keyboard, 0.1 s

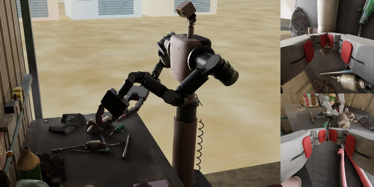R -84 799 1817, -33 36 -87, -93 0 36, 9. L -249 802 1633, -50 82 28, 72 58 -39, 11. Base. Camera 856, 0 34 94, 100 0 0

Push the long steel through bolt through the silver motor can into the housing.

R> a10 f2 w8 x1 L> x1
